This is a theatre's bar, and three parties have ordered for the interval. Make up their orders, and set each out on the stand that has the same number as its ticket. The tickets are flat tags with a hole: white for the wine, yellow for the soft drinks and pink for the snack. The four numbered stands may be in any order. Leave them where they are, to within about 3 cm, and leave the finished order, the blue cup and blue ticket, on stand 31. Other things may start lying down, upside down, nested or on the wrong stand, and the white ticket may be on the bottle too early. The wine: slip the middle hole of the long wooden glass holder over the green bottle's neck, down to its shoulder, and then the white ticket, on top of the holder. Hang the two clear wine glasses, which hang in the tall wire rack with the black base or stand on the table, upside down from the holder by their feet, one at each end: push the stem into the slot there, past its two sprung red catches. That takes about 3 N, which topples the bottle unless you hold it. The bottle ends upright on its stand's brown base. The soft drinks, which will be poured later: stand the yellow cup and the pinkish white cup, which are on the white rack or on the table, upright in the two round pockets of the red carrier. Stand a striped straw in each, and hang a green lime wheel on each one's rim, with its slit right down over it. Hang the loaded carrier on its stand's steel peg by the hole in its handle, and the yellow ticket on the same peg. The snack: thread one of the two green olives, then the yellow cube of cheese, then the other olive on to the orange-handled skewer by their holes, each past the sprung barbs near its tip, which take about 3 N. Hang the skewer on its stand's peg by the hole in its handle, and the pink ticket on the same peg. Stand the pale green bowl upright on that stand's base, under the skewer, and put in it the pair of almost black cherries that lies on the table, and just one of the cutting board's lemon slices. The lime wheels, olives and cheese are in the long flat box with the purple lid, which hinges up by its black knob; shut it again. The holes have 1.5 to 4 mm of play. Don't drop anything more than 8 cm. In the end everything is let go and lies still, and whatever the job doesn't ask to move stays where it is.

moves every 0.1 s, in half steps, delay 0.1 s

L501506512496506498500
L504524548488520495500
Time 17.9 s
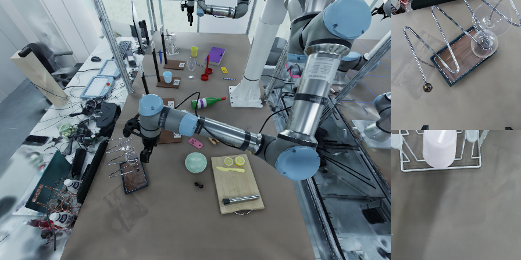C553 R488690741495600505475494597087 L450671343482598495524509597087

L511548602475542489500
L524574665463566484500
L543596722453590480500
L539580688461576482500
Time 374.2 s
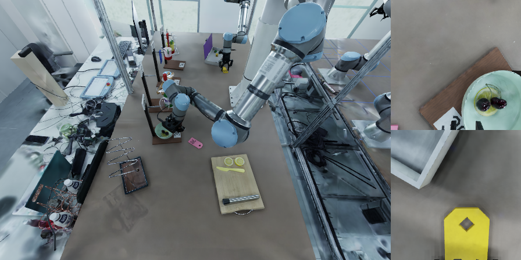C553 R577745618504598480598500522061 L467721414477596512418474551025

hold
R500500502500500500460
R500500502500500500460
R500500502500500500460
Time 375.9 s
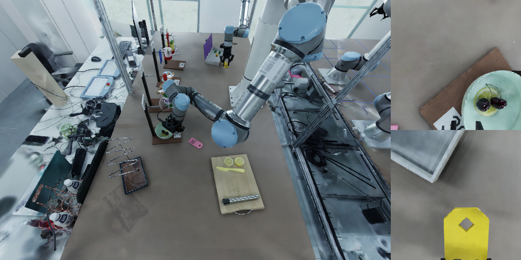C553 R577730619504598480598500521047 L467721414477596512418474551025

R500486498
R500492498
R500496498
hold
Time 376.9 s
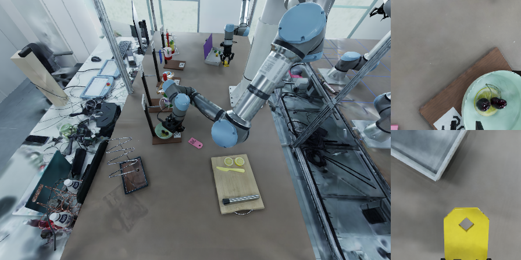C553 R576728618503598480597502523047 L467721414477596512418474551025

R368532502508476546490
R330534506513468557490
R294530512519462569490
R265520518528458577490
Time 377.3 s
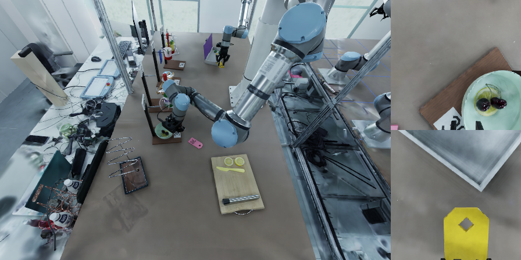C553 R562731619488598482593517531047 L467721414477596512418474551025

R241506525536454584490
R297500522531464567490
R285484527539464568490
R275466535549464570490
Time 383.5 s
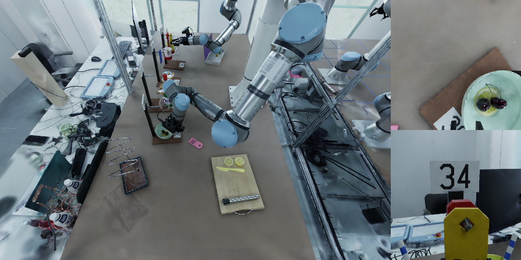C553 R447686642407522530531500595047 L466721414477596512418474551025

R492500500
R494500500
R496500500500500500516
R498500500500500500516
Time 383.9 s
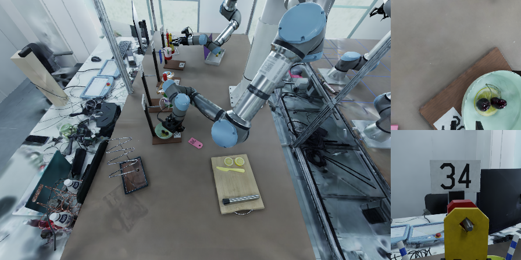C553 R446686642407522530531500595047 L466721414477596512418474551025

R500500500500500500516
R500500500500500500516
R500500500500500500511
hold
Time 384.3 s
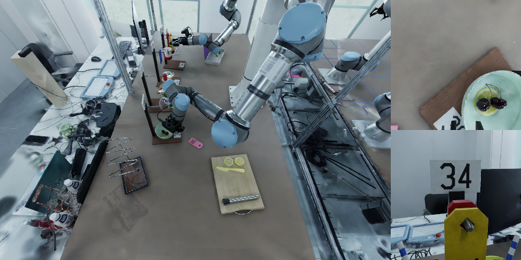C553 R445686642407522530531500595063 L466721414477596512418474551025

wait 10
R528498491
R585486472
R642470455
R656462450
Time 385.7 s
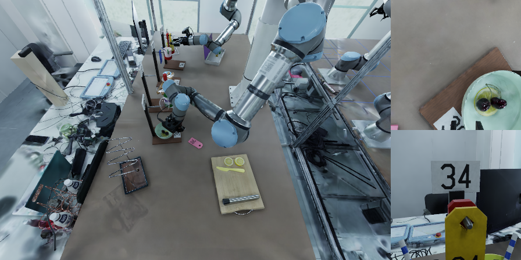C553 R449686641407522530531500595063 L466721414477596512418474551025

R624466462
R583474474
R545484486
R524492493
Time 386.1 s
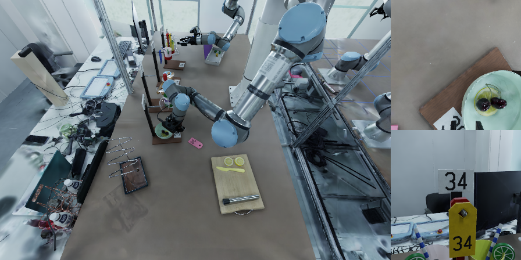C553 R464682636407522530531500595063 L466721414477596512418474551025

R512496497
R506498498
hold
hold
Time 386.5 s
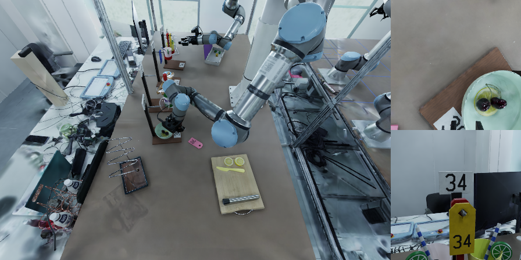C553 R466681635407522530531500595063 L466721414477596512418474551025

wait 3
R500504502502500498500
R506510502509498490500
R514518501521496477500
R526528503534494462500
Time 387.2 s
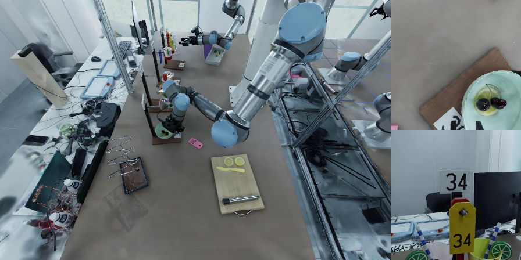C553 R467682635407523530530498595063 L466721414477596512418474551025

R542536506547492446500
R559542513559488431500
R581546522568484419500
R604546531573480406500
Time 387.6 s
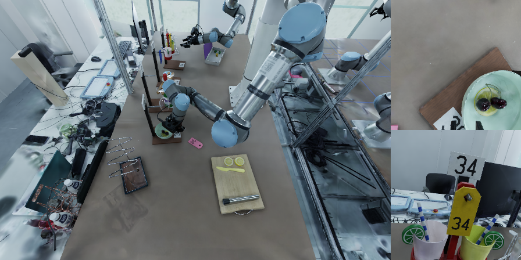C553 R471686635412535532524475594063 L466721414477596512418474551025

R628542542575476398500
R651536553575474390500
R673524562572470384500
R690512569566468383500
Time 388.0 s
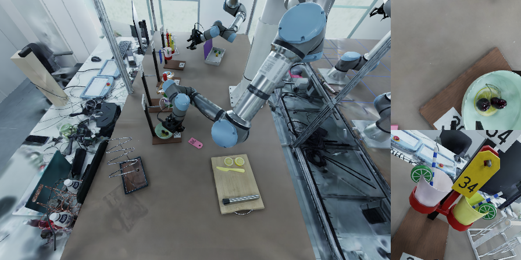C553 R485692640429558540498442581063 L466721414477596512418474551025

R702496572558468383500
R704484570549470387500
R699472566539472394500
R687466561529476404500
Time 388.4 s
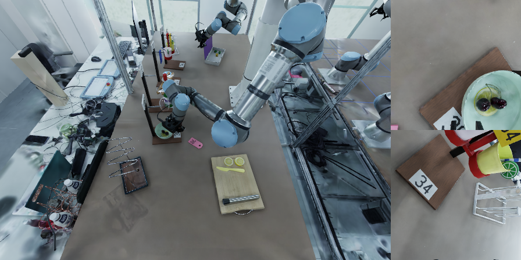C553 R511692649459576551453435559063 L466721414477596512418474551025

R669462552522480417500
R640464543515484433500
R604470531510488451500
R567480521506492468500
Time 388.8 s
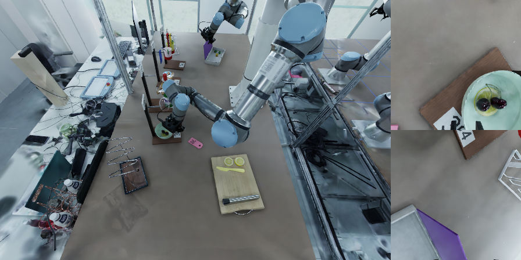C553 R529689654479581555431448550063 L466721414477596512418474551025

R539488512503496482500
R520494507502498490500
R510496504
R504498502
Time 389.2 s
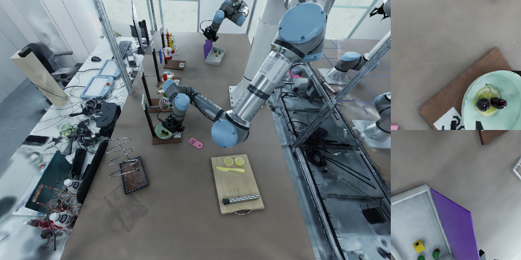C553 R535687656486582556424455547063 L466721414477596512418474551025

hold
hold
hold
R508522510502498494500
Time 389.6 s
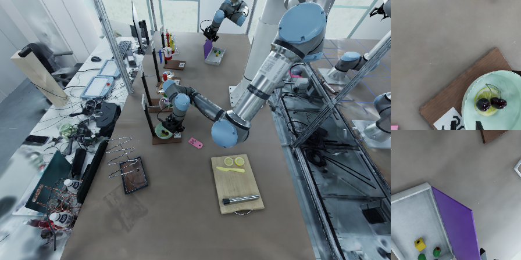C553 R536687656487582556424456547063 L466721414477596512418474551025

R538580536503494476500
R584656584506490452500
R637718643507486430500
R623688630505488438500
R653694673505488430500
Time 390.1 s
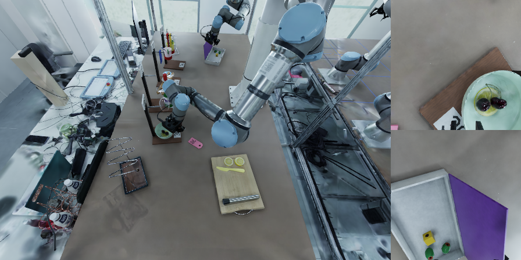C553 R544702664498582557416468544063 L466721414477596512418474551025

R617636634504492450500
R632626656501492448500
R615598641502494456500
R587570608500496468500
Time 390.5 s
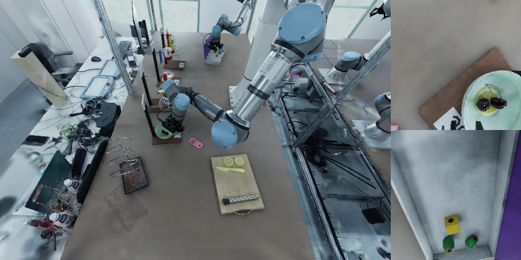C553 R559721682516579559409489540063 L466721414477596512418474551025

R560544573501496478500
R534524542501498488500
R517512523500498494500
R509506512
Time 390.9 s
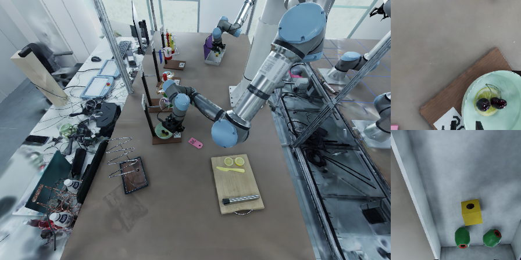C553 R568727692524577559408499538063 L466721414477596512418474551025

R504504508
R502502504
hold
hold
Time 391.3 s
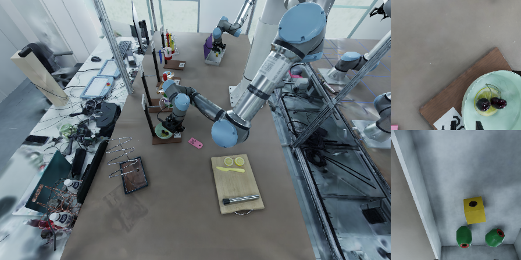C553 R568728693524577559407500538063 L466721414477596512418474551025

hold
hold
R500512500500500500478
R500524502500500500478
R500530504500500500478
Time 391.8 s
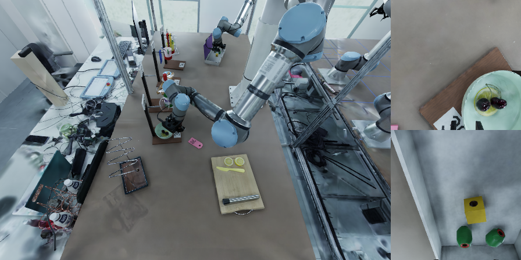C553 R569728694524577559407500538062 L466721414477596512418474551025

R500538506
R500542508500500500494
R502544510
R503546512
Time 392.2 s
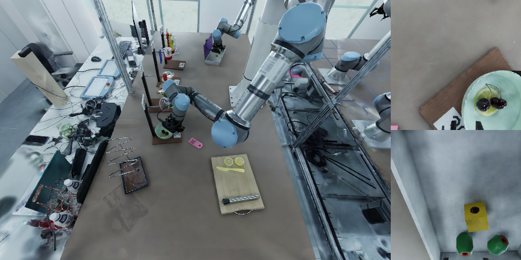C553 R569732695524577559407500538041 L466721414477596512418474551025

R502542510
R505540514
R505538516
R507536518
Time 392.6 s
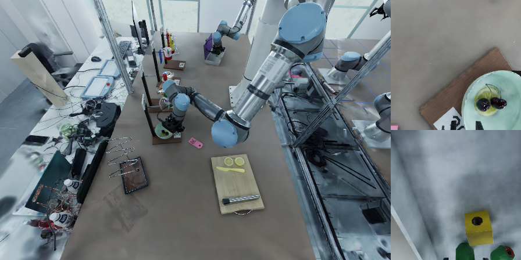C553 R570738697525577559407500538041 L466721414477596512418474551025

R505528514
R504518510
R502510506500500500460
R500506502500500500460
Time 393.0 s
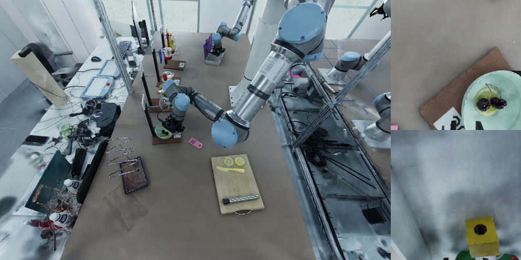C553 R570741698524577559407500538041 L466721414477596512418474551025

R500502502500500500460
hold
R500500500500500500476
R500500498500500500476
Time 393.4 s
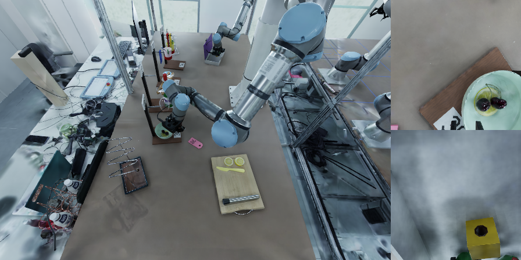C553 R570741699524577559407500538024 L466721414477596512418474551025

R500500498500500500476
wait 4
R500478498
R500456498
R495416488
R491386478
R486364469
R484350461
